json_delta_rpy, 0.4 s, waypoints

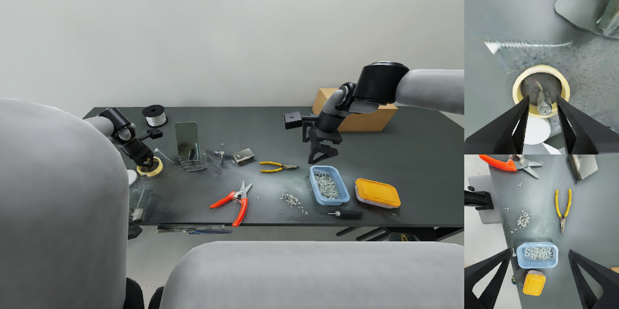R 440 -166 189, 2 15 -99, 100 -9 1, 89. L 520 399 40, 12 -10 -99, -64 -77 0, 41. Base. Camera 65 59 561, 69 1 -72, 0 -100 -1

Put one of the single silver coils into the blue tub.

{"right": {"position": {"x": -23.9, "y": -5.7, "z": -28.4}, "rotation": {"roll": -2.7, "pitch": 0.8, "yaw": -9.0}, "grip": 0.25}, "left": {"position": {"x": 3.8, "y": -1.6, "z": 29.4}, "rotation": {"roll": -0.1, "pitch": -0.8, "yaw": -0.8}, "grip": 0.47}}
